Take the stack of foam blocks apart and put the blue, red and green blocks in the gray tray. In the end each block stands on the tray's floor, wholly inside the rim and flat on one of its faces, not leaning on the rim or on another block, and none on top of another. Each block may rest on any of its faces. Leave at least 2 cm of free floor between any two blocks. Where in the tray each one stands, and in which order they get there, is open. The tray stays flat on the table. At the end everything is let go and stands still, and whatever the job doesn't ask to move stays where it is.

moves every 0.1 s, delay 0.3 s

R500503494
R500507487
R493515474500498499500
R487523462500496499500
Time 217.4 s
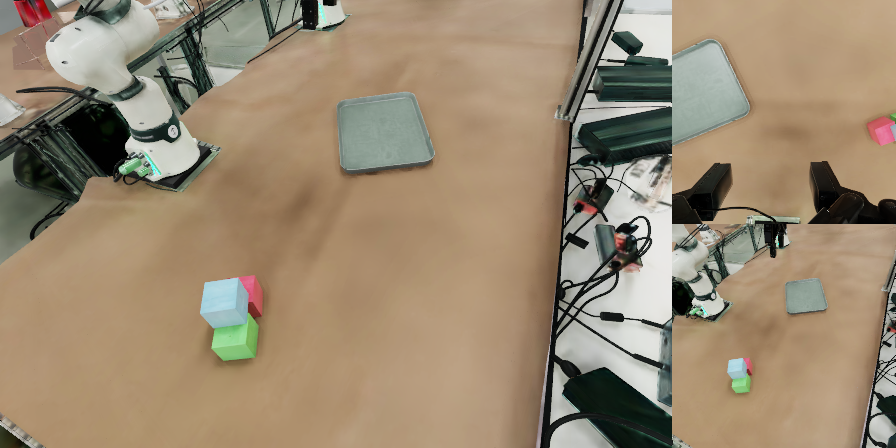C549 R487557403488599504467500406064e385492447

R475533448500494498500
R465540439499492497500
R457545434499491497500
R451546434498489496500
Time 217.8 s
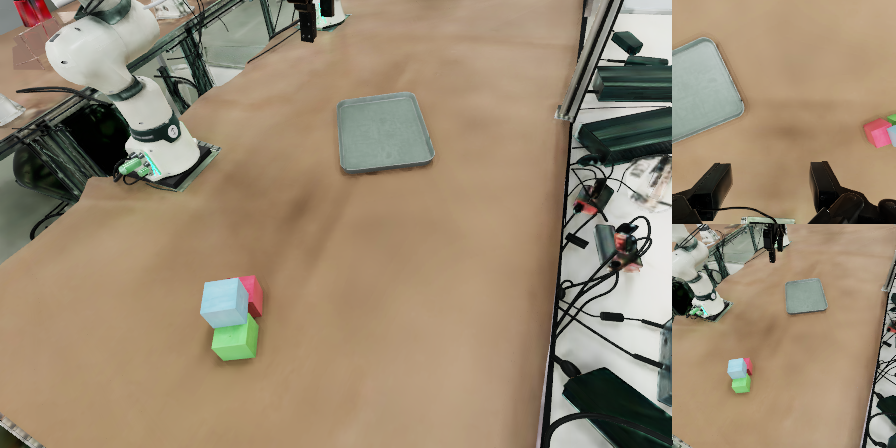C549 R484561396488599504469501405064e384492446

R449545436498488496500
R448544438498487495500
R449543439498486495500
R450543439498486495500
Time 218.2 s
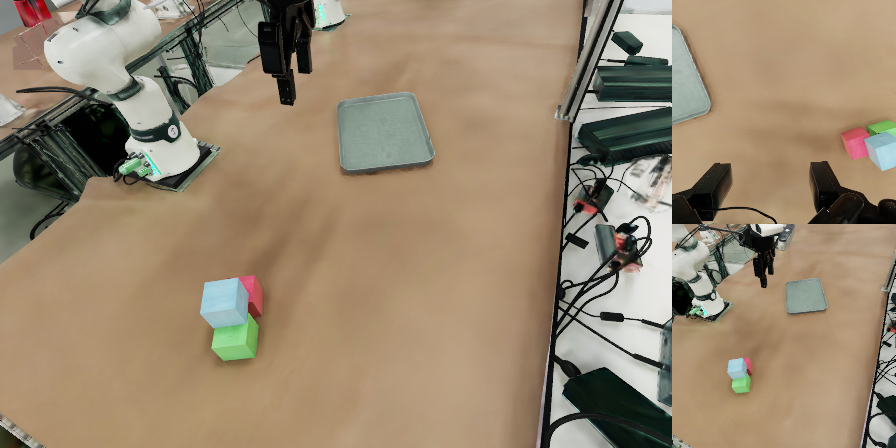C549 R472576375490599504477502403064e382492443

R451543439498486495500
R454545438498486495500
R457549438498487495500
R460552439499488495500
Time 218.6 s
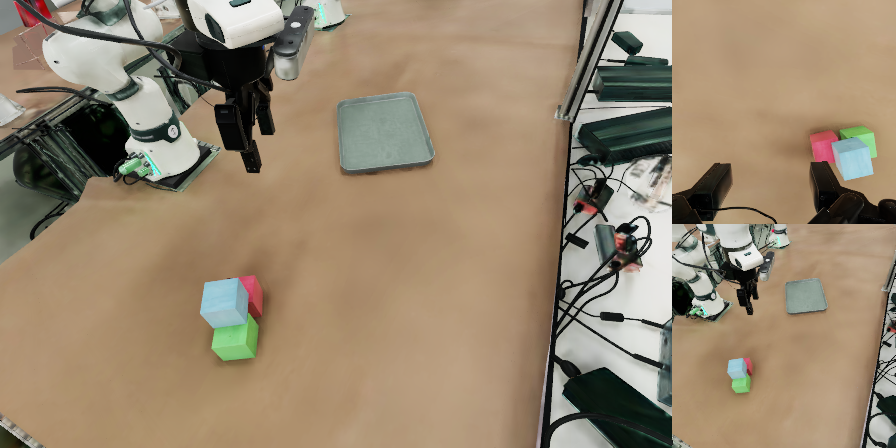C549 R457589356494600503490502401064e380492439

R464557443499489496500
R468560447499490496500
R476560457499492497500
R483559465500494497500
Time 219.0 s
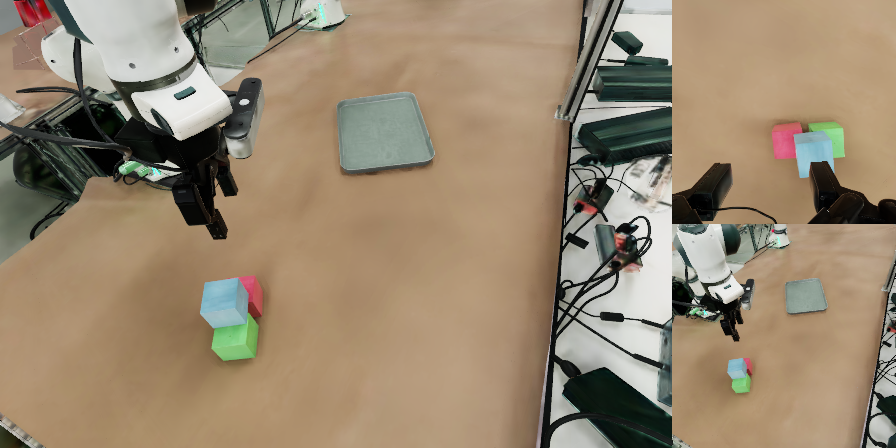C549 R443604338497600501502501400064e382495432

R490552477499496498500
R496545485499497498500
R498532495499498498500
R497523502
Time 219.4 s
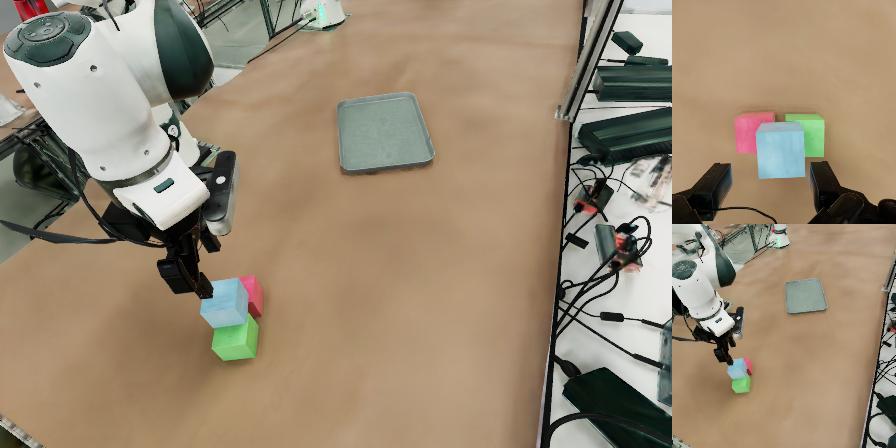C549 R435622327498600501508502400064e387499424

R498512503
R499504502499499497500
R500500500499499497500
R501498499499499497500
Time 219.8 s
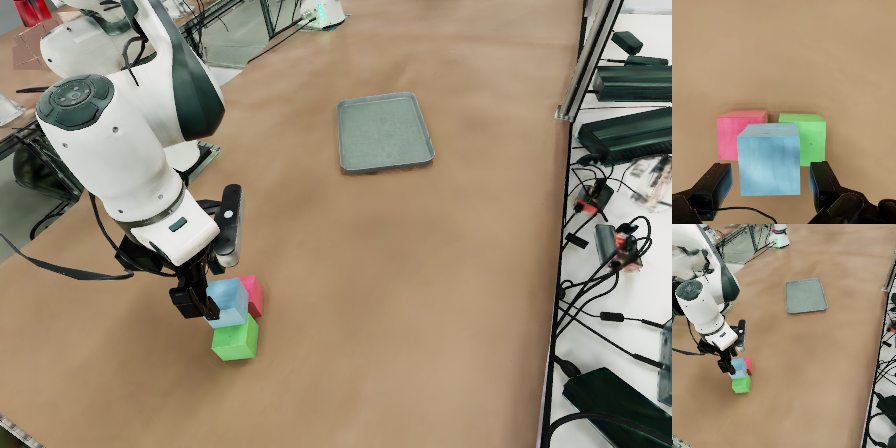C549 R433631327497600502509502400064e390502420

R500498499
R500498499
R500498500
R500498502
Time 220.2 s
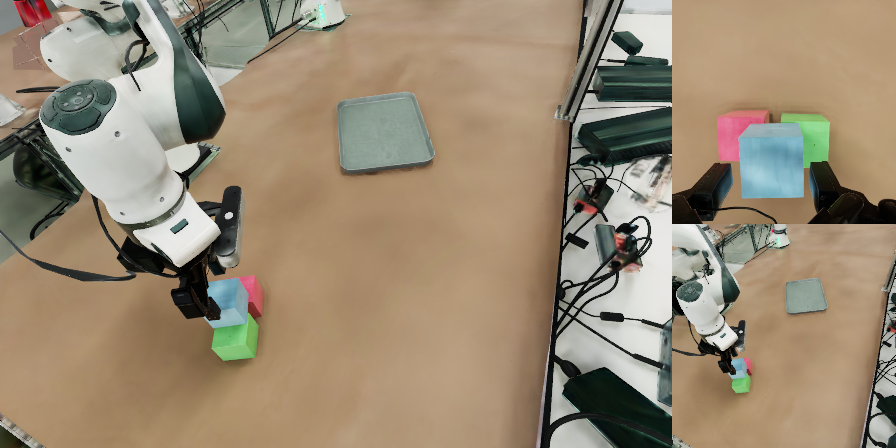C549 R434632327498600502510502400064e390502420

R500497502
R500497502
R500498502
hold
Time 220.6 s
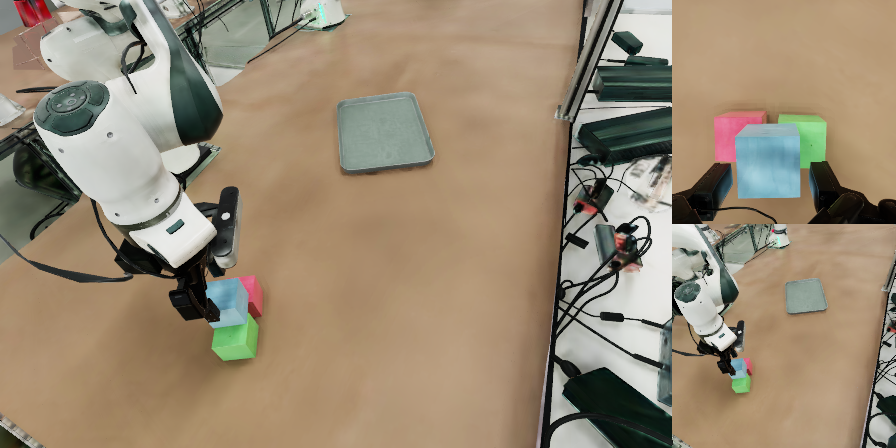C549 R433632327500600501510501401064e390502420

hold
hold
hold
hold
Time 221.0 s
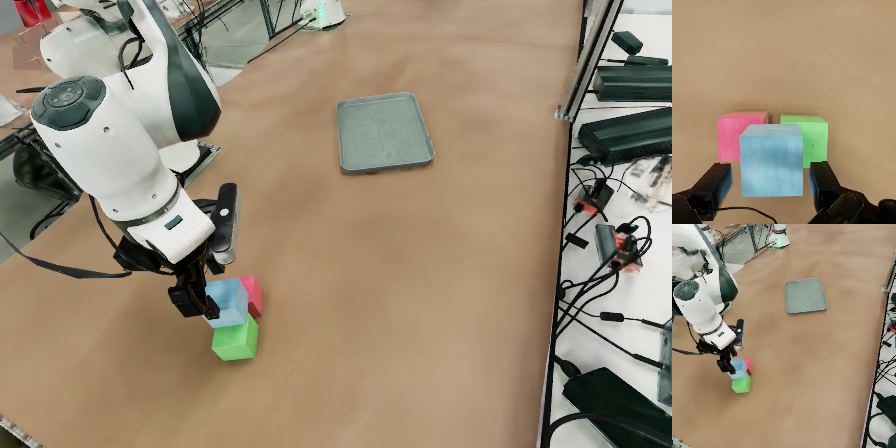C549 R433631327500600501510501401064e389502420

R500501498
R501501497
R501510495
R502518494
R502525496
R502529498
R501527500
R501522501
R501513500
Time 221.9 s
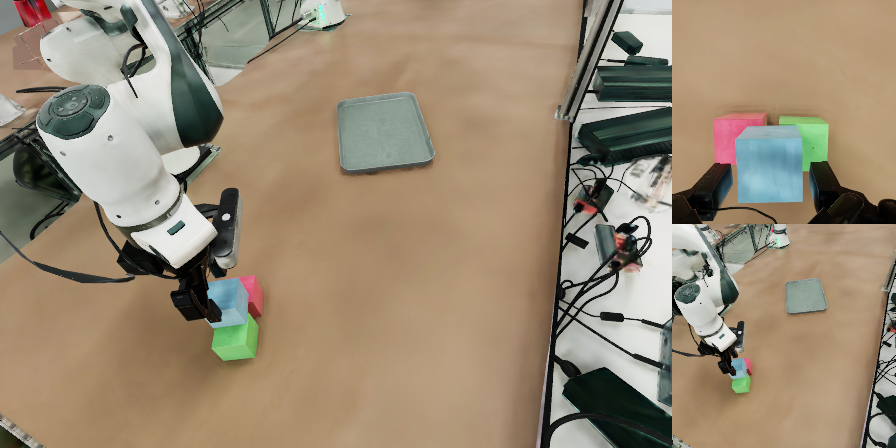C549 R434636327500600501510501400064e390503419

R500506498
R500503497499500500460
R500502497499500500460
R500502498500500501460
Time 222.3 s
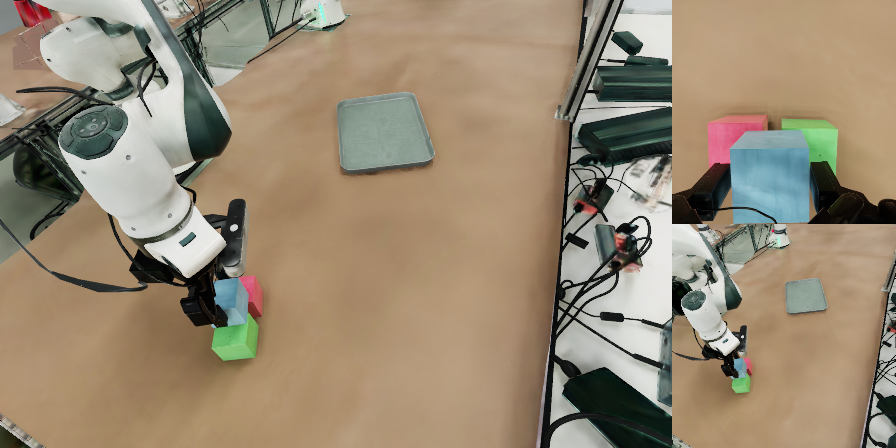C549 R434640328500600501510501400063e392504417

R500502499500500501460
R500502499500500501460
R500502499500500501460
R500502499500500501460
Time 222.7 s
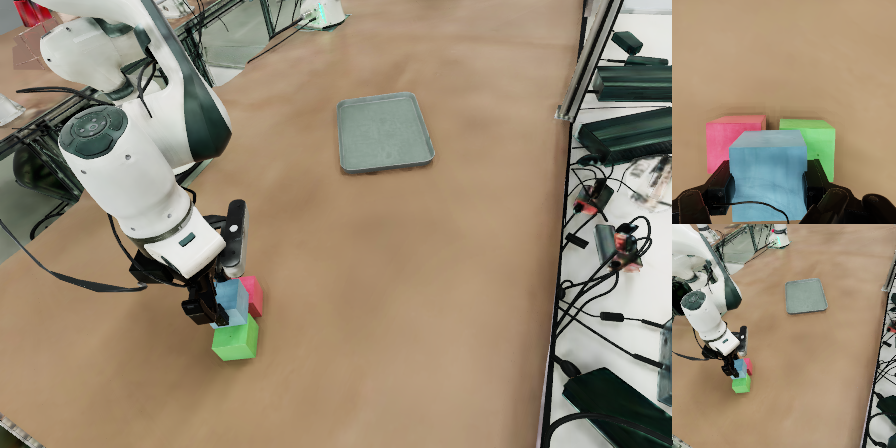C549 R434640327500600500510500400051e392504417

R500502499
R500502499
R500502499
hold
R498494503
R496487507
R502477518500502500490
R507467530500503500490
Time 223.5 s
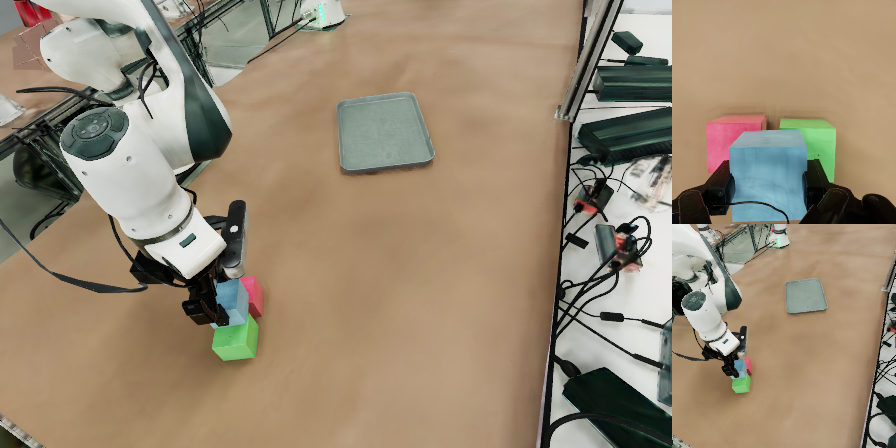C549 R434640328500600500510500400051e392504417

R518467552501508500490
R525470570501512501490
R530478584502516501490
R532485591502518501490
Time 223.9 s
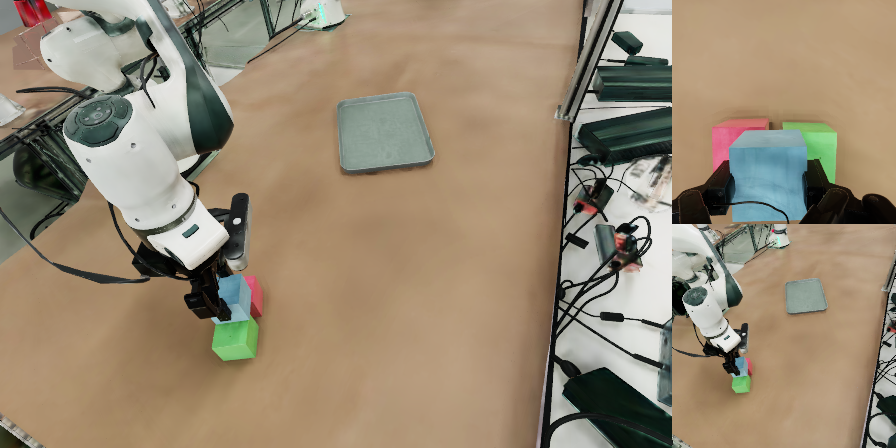C549 R437636331500600499508499400051e391502421

R530489593501521500490
R528491591500523500490
R526492588499525499490
R526492587499526499490
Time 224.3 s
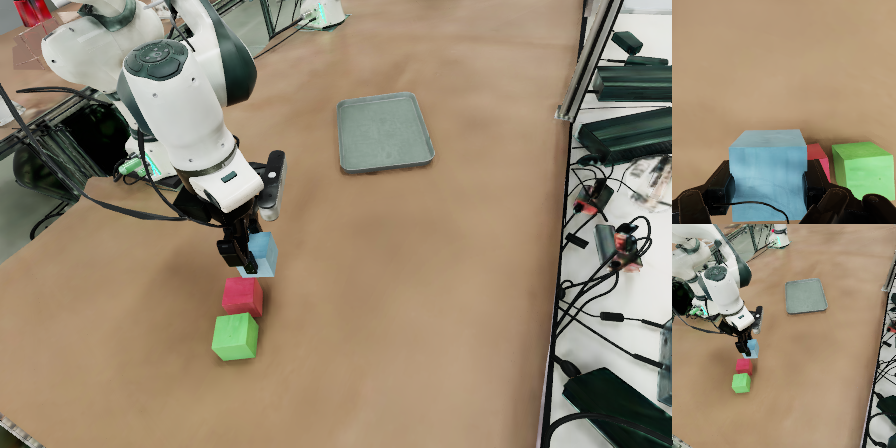C549 R450632355499600501492501400051e388497431

R526492585498527499490
R527492584498528499490
R528492584498530499490
R528493583498530499490
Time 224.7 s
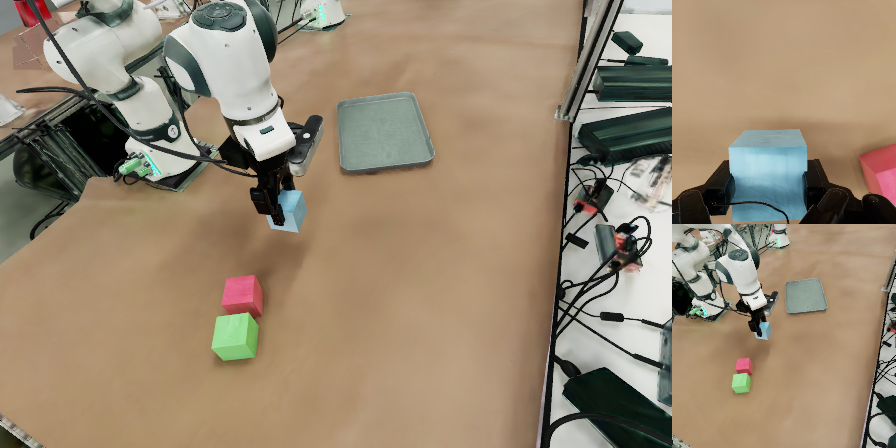C549 R461632381499600502468501405051e386494440

R528493581498531499490
R528494580499531499490
R528495578499531499490
R529495577499531499490
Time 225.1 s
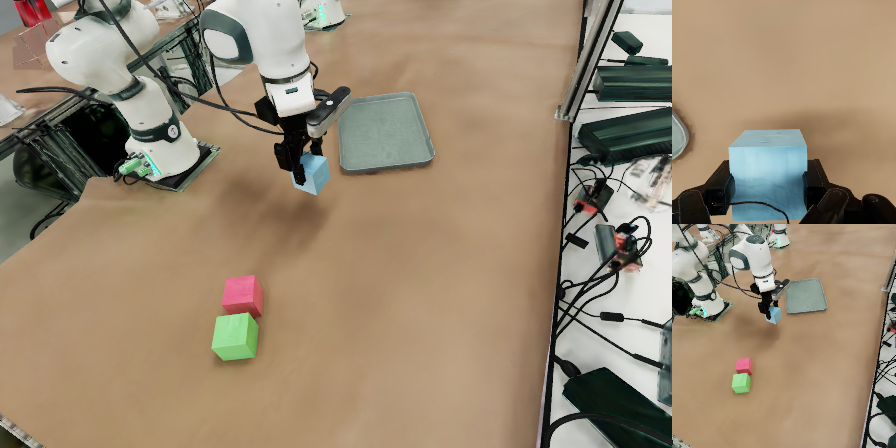C549 R472632407499600501443500418051e385492446

R531495577499530500490
R534496576499530500490
R537498576499529500490
R537500576499529501490
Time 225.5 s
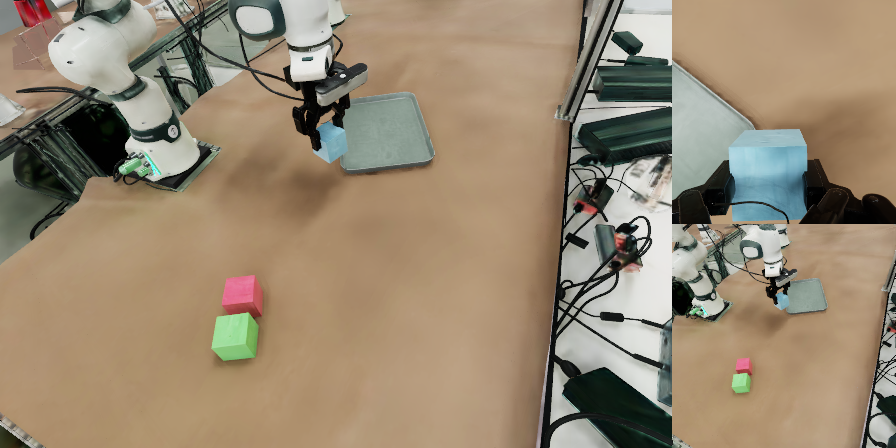C549 R482631433500600501421501439051e387492451

R539501576499527502490
R539501576499526503490
R542502577500524503490
R544503577500523503490
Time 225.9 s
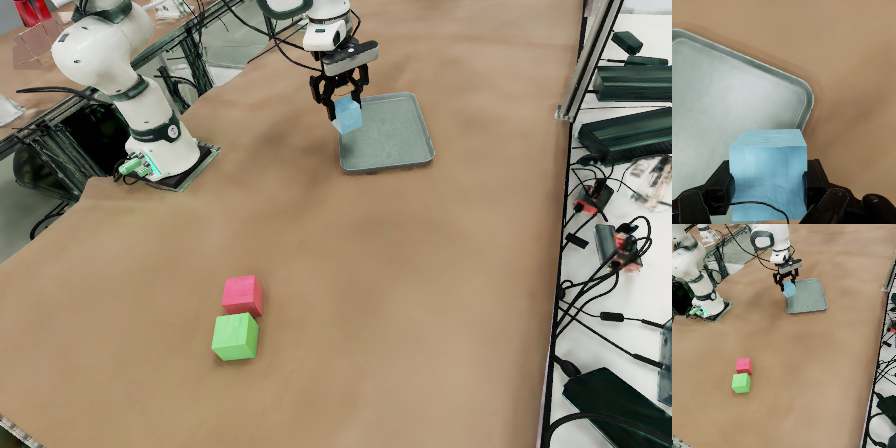C549 R493630458503600501407503462051e393494455

R544512574499521503490
R544521571499519504490
R534536553499514504490
R525549535498510504490
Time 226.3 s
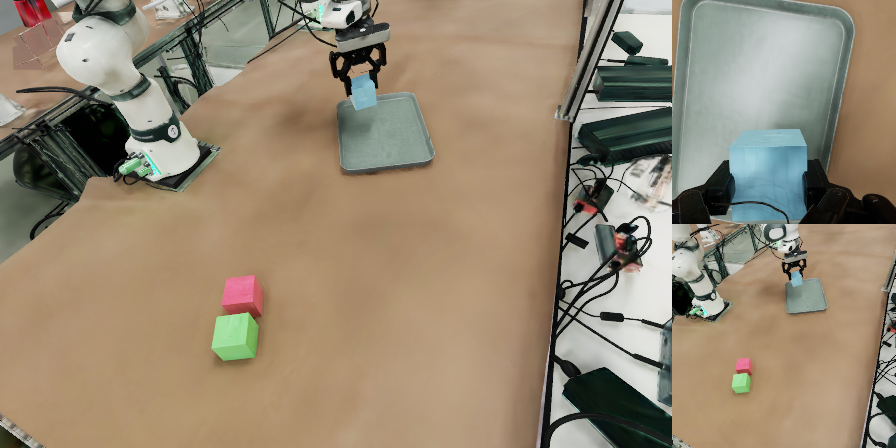C549 R505630483503600501401504483051e404500459

R514552513498507504490
R509549500498505502490
R504536494498503500490
R498524492498502500490
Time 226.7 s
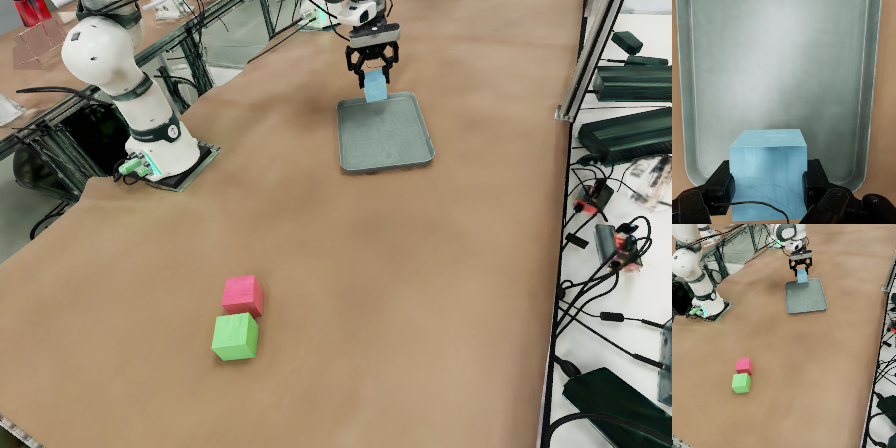C549 R512642499500600501400500493051e416508463

R497511494
R498502496
R499498496
R499498496
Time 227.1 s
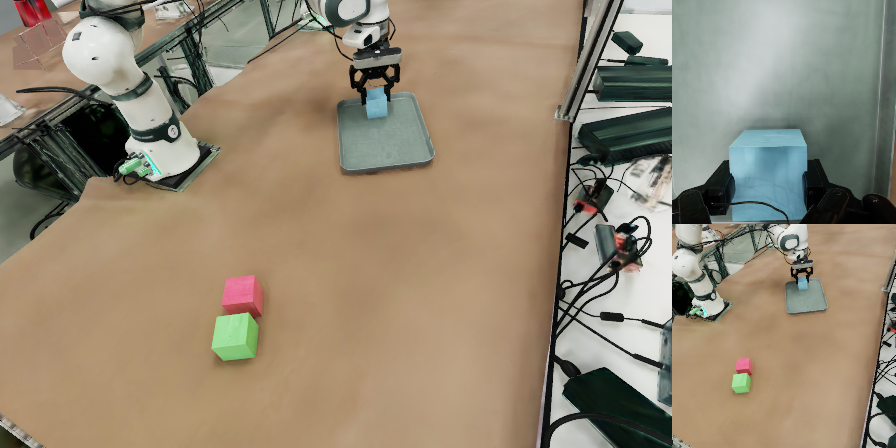C549 R512653498499600501400499494051e422514464

R499498496
R499498496
R499498496
R498498497
